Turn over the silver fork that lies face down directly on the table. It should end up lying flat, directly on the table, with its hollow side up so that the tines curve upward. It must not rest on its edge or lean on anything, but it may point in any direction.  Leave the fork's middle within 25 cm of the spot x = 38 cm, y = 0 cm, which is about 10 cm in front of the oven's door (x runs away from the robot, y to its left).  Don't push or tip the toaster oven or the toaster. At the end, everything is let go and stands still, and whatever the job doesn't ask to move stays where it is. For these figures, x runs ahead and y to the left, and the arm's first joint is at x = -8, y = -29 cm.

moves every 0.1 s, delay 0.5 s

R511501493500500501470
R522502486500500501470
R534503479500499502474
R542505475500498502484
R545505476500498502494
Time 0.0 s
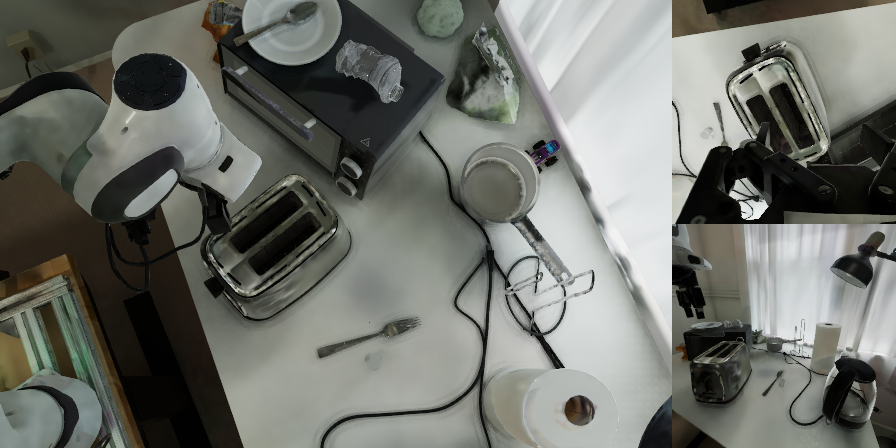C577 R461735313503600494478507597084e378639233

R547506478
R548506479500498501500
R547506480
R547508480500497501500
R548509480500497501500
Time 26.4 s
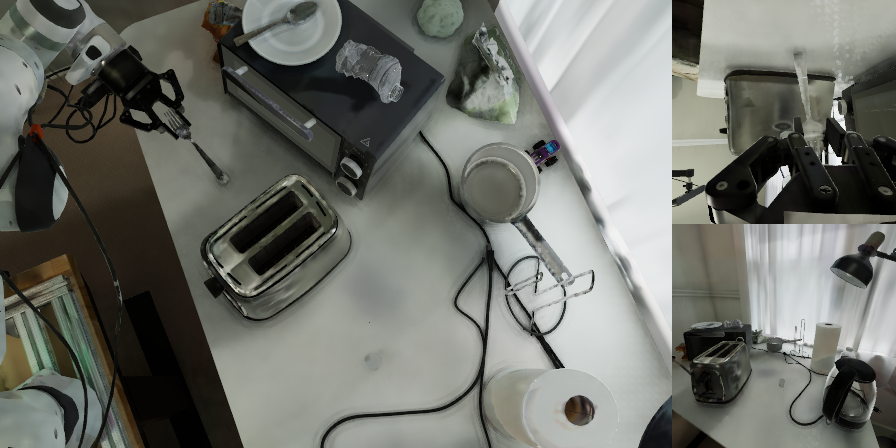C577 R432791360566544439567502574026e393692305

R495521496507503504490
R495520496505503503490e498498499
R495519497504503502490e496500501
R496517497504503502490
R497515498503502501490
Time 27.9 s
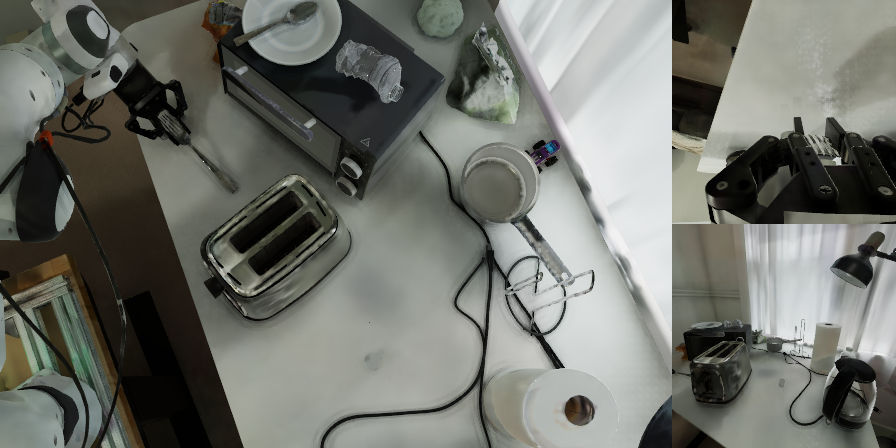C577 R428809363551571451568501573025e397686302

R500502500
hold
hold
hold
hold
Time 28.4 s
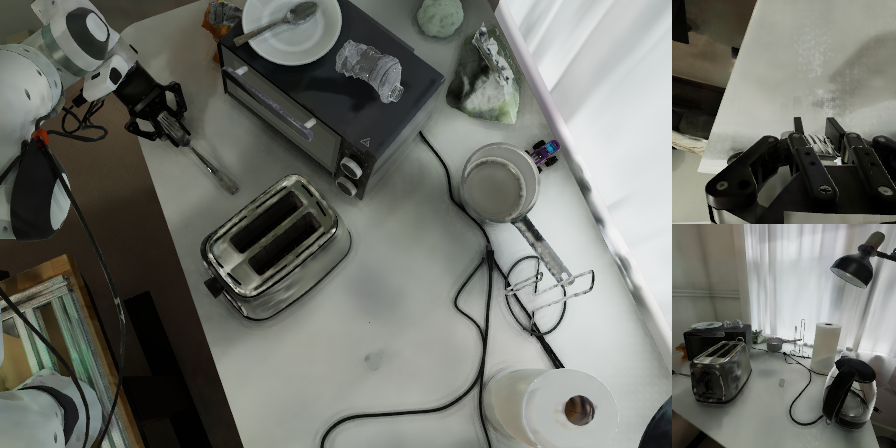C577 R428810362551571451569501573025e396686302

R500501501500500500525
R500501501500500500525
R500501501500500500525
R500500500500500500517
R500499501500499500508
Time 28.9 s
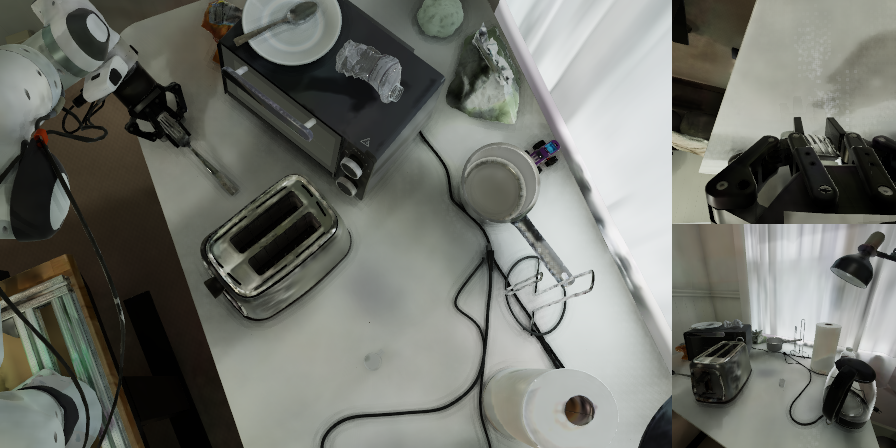C577 R428810362551571451569500572025e396686302

hold
hold
hold
hold
hold
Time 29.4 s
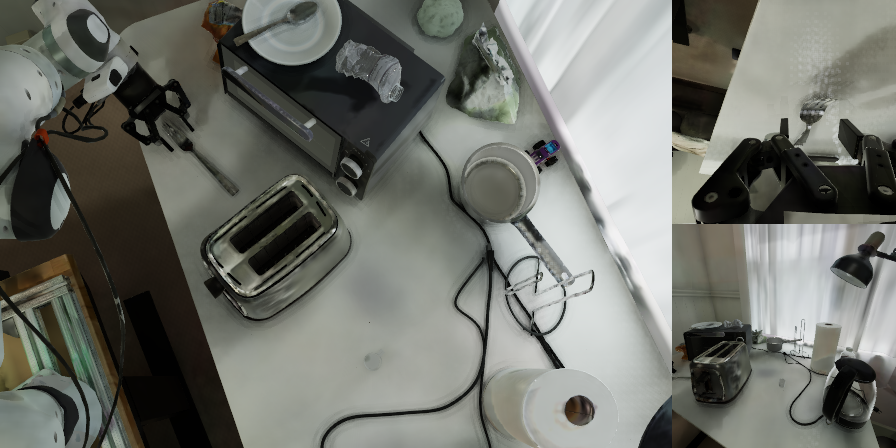C577 R427811362550571451569501572050e396686302

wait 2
R501488501501500501500
R501477501502500502500
R498459503505500505500
R495445502507500509500
R490435502510500514500
R487430502512499517500e505436453
R490449497509499514500e502450462
R494470491505499509500
R496491487501499505500
R498504488499499503500
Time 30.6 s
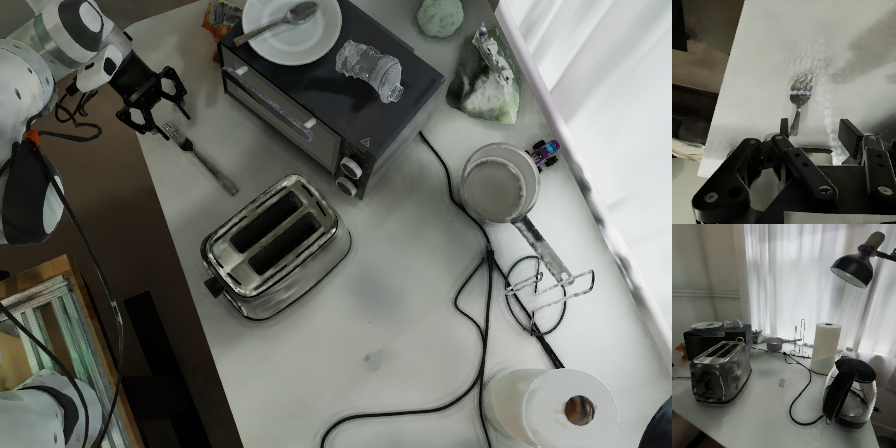C577 R426799367547577457569498572050e396679298

R499507490499500503500
R500504493
R501501496
R501498498
R500497499
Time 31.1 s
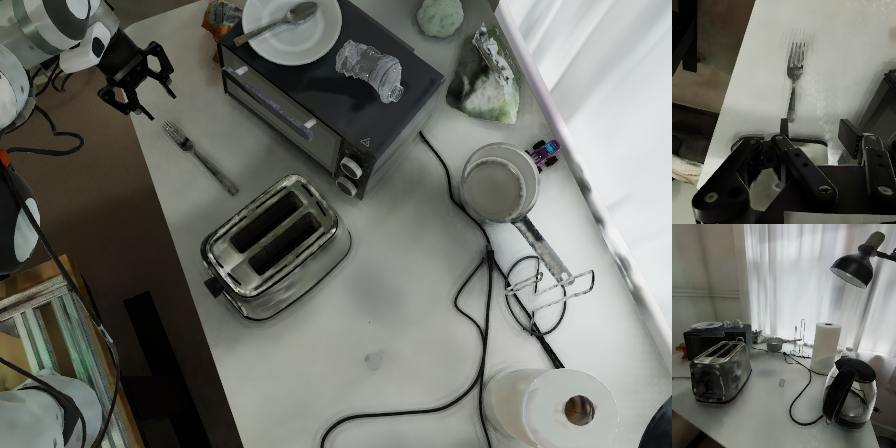C577 R424785368540584464569498572050e396666289

R499497499
R499498499
hold
hold
hold
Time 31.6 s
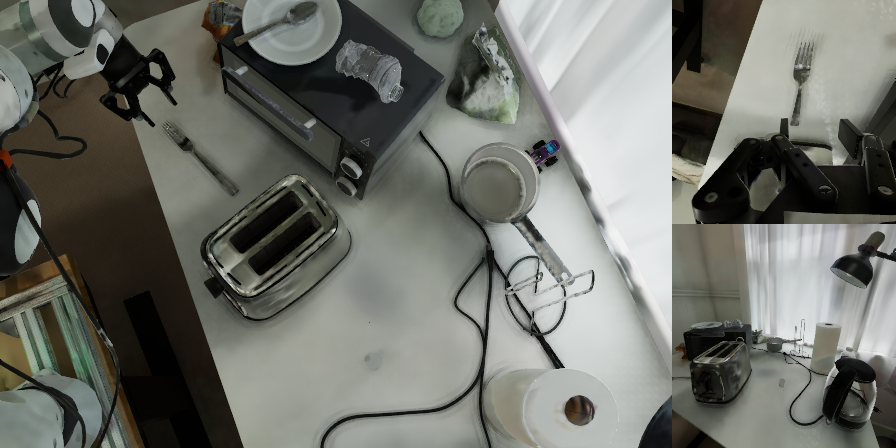C577 R424786366538585463569501572050e397666289

hold
hold
hold
hold
hold
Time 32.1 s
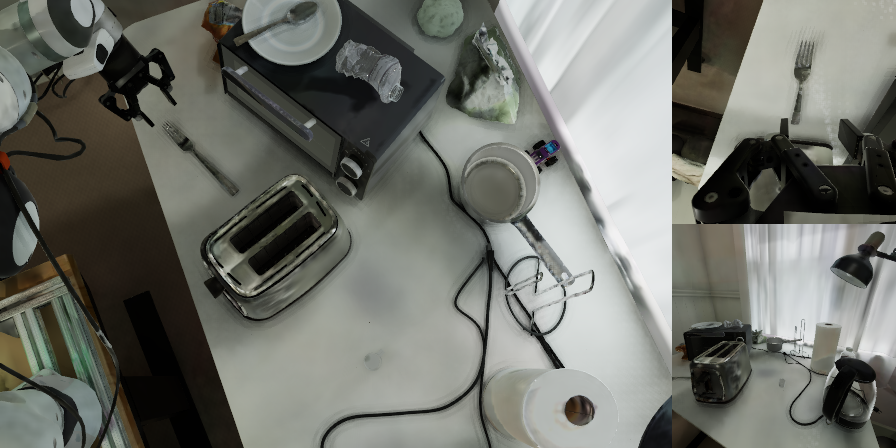C577 R424786366538585463569501572050e397666288

hold
hold
hold
hold
hold
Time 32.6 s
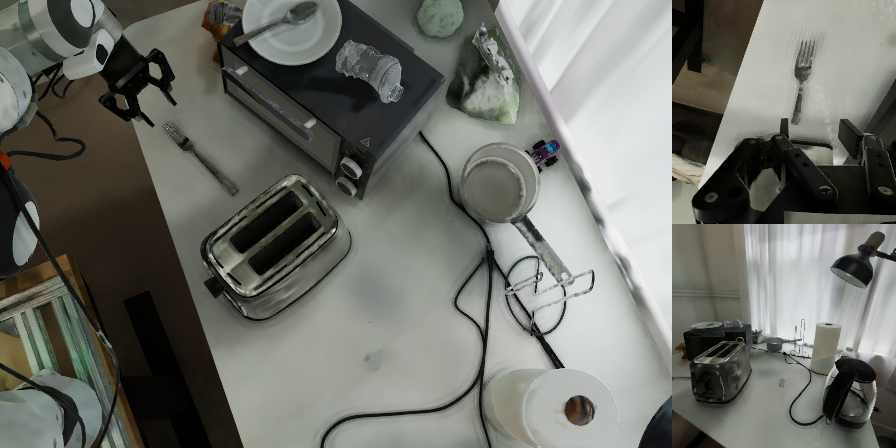C577 R424786366538585463569501572050e397666288

hold
hold
hold
hold
hold
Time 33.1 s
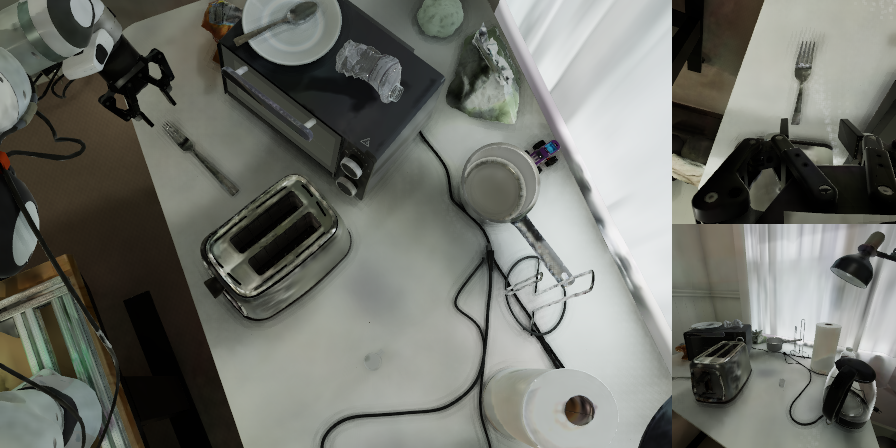C577 R424786366538585463569501572050e397666288

done
